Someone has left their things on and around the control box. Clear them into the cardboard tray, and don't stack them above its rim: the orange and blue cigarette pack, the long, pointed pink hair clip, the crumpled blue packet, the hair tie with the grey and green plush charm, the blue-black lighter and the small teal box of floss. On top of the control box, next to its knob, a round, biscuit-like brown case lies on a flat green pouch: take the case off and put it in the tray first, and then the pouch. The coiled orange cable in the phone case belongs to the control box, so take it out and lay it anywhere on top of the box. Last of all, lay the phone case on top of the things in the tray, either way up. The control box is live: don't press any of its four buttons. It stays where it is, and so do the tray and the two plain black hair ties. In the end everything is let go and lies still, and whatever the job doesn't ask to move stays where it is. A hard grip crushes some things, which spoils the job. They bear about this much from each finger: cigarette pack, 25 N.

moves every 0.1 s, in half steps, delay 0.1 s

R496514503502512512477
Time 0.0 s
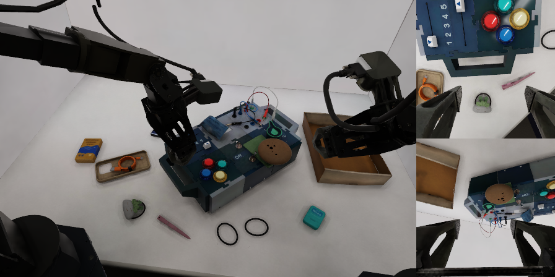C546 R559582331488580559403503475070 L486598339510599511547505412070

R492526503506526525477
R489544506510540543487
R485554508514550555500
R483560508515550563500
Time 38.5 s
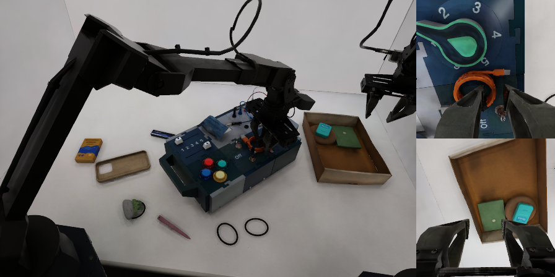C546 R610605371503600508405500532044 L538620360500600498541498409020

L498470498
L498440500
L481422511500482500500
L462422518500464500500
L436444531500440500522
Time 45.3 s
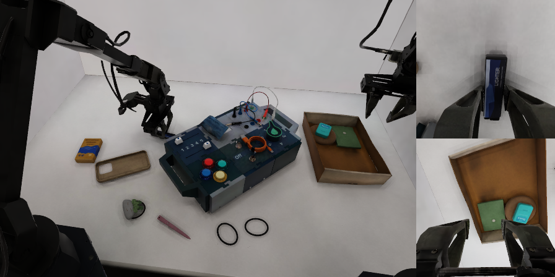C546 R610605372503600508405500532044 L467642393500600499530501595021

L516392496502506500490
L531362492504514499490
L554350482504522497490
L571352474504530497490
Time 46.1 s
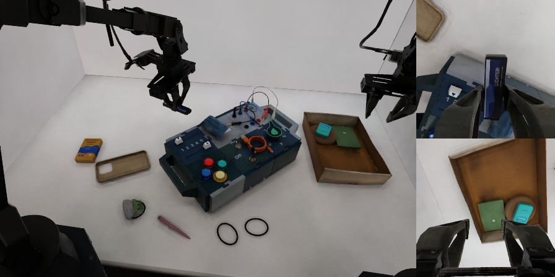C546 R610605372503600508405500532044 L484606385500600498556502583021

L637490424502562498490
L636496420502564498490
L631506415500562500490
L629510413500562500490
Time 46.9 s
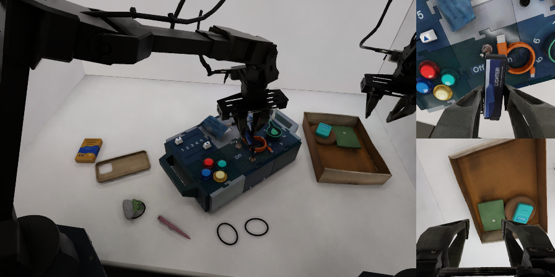C546 R610605372503600508405500532044 L531608354500600498599500515021

L610550406502558500490
L606562406502556498490
L593582414500550498490
L587594419500546498490
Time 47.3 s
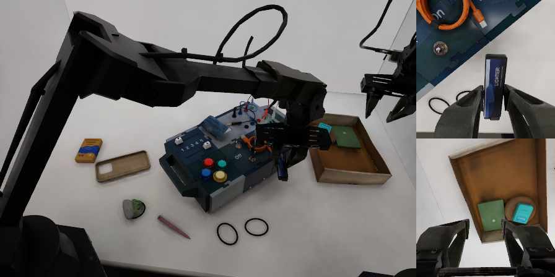C546 R610605372503600508405500532044 L547617340499600498599501483021

L562596441500532498490
L543590460502520498490
L525568480501510496490
L513552494
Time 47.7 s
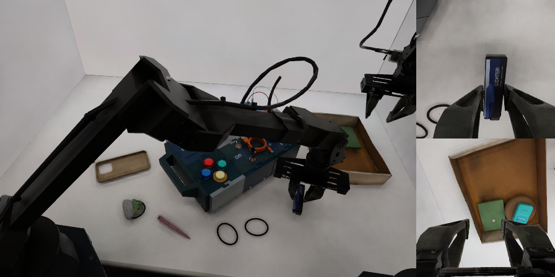C546 R610605372503600508405500532044 L557635329498600498594501465021

L508532499
L508522501
L508508499500500498514
L506500499500500498509
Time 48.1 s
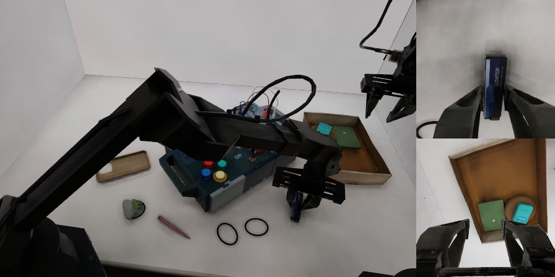C546 R610605372503600508405500532044 L557641329499600498593500464021

L506494499502500498506
L506496499
L506496499
L504496499
L504496499
L504494499
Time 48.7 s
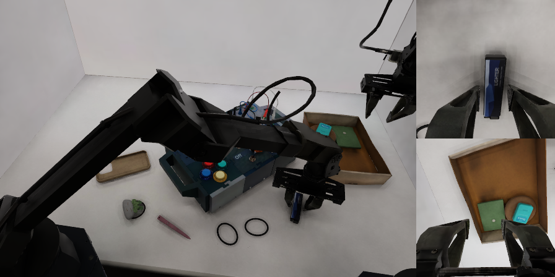C546 R610605372503600508405500532044 L557642329499600499593500464029

L502496502
L502496500
L502496498
L502496500
L502496498
hold
L502496500
hold
L500466500
L500432500
L477402507
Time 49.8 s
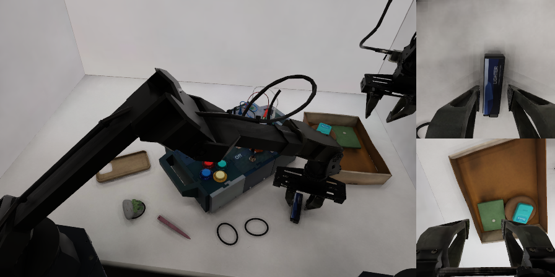C546 R610605372503600508405500532044 L558639329500600499593500464029

L452388515498498500500
R479508481 L419390528498494500540
R456512464 L393398542500492500540
R423518440498502500500 L368428551500490502527
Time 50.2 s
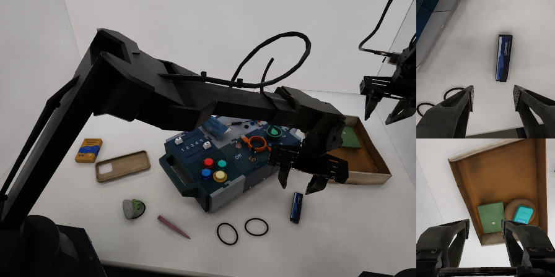C546 R608607369502600507405500532044 L549620331500600499594499465053

R400522425498502500500 L356452555500490502508
R387528415496500501500 L348482554498488502500
R388530411496500501500 L344498553498488502500
R388532409496500501500 L344508551498488502500
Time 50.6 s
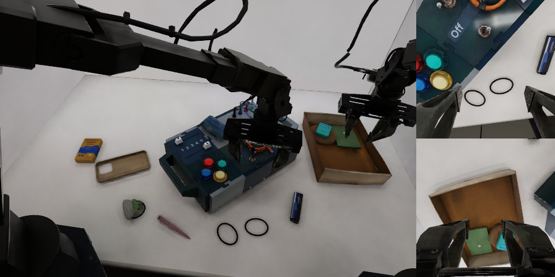C546 R591611357502600505406500534044 L525610340501600499596499471069

R388534407494502501500 L345512548498488502500
R390536407494500501500 L343514549498488502500
R390536407494500501500 L343516547496490503500
R403540415 L343516547496490503500
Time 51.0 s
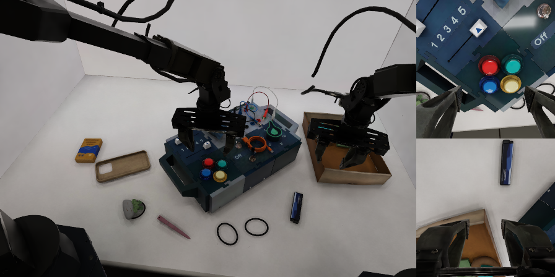C546 R571617341501600503407500536044 L499610349501600500597499476069

R414548421494498501500 L343516545496488503500
R448562447 L344520542496486503500
R473574467 L344522542496486503500
R495554482 L344530540494488503500
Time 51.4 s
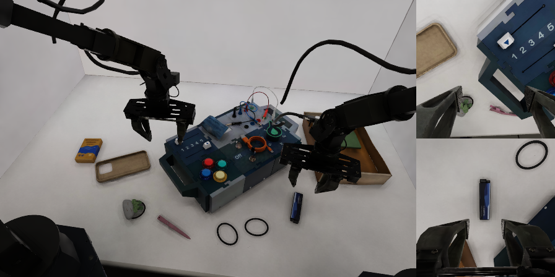C546 R557626331500600502406500535044 L470610360501600501599499483069

R502530486 L346534538494488503500
R502514488 L348538538494488501500
R502512488 L348542536494486501500
R502510486 L348546536494486501500
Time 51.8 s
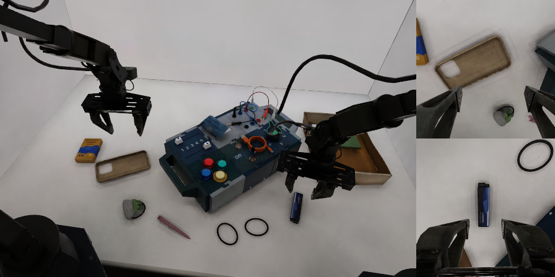C546 R557629331500600502406499535044 L447613367500600501599500488069

R502510486 L348542542496488501500
R501506490 L360544540496488499500
R501506494 L374548534496488499500
R499502496 L418568522496492499500
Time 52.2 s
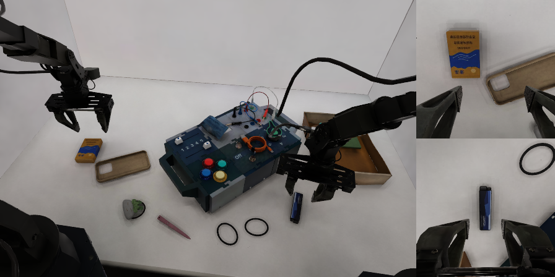C546 R557630329501600500406501535044 L422618375500600501600500494069

R500500500 L457584508496496499500
L486568500
L493540497
L497522494
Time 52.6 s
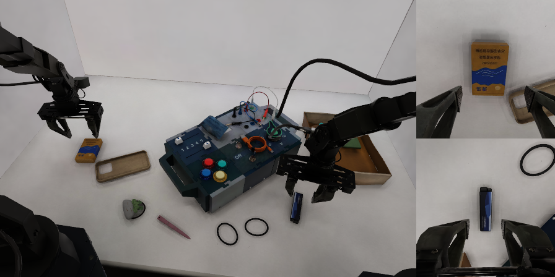C546 R557630329501600500406501535044 L414626378500600501600500497069

L497518494
L497520494
L497518494
L497512496
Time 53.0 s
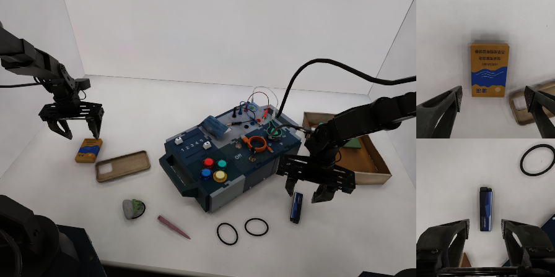C546 R557630329501600500406501535044 L414628378500600500600500497069

L495508497
L498504498
hold
hold
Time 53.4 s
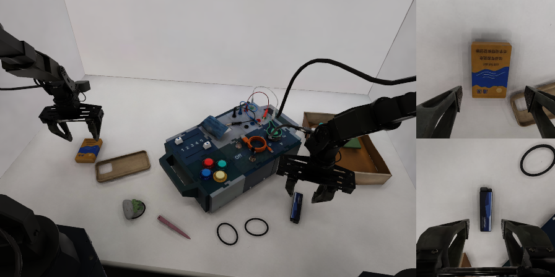C546 R557630329501600500406501535044 L413629377501600499600499497069

hold
R500524502
R500550502
R500558502
R502554498
R503540495
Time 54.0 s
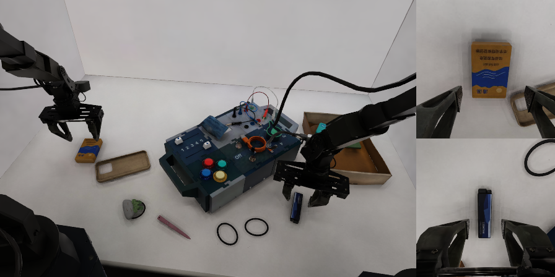C546 R557637330501600500406501535044 L413629377501600499600499497069

R503530495
R504516497
R503508495
R503504495
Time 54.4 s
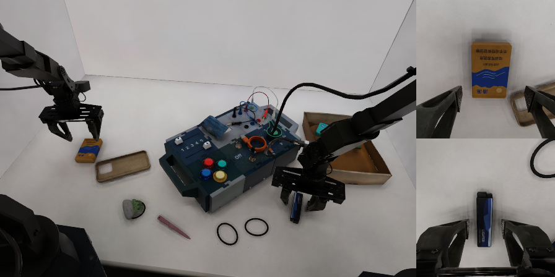C546 R557641330501600500406501535044 L413629377501600499600499497069

R504504497
R504502497
R504502497
R504502497
R501502496
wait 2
R502502498500500500460
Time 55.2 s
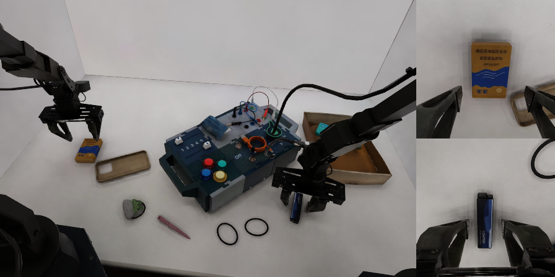C546 R557642329501600500406501535044 L413629377501600499600499497069

R502500500500500500460
R502500500500500500470
R500500500500500500480
R500500500500500500480
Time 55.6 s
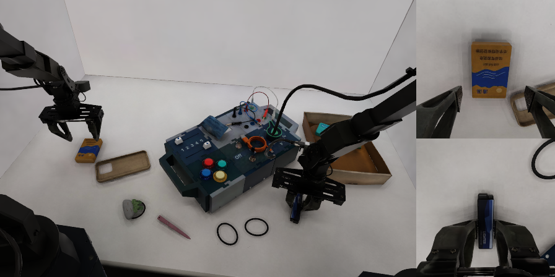C546 R557642329501600500406501535020 L413629377501600499600499497069

R500500500500500500480
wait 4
R500470502
R500440502
R514412526500496500490
R527402549502492500490
R546404584502492502490
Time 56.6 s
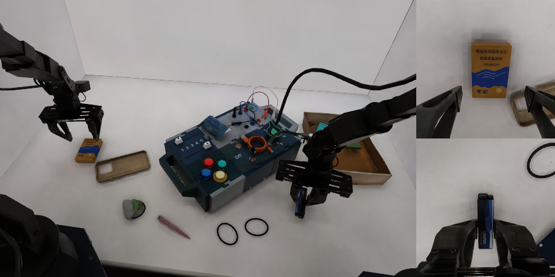C546 R559633330502600498406502533020 L413629377501600499600499497069

R560408609504490501490
R576434622504488501490
R585458625504486501490
R593482626504484501490
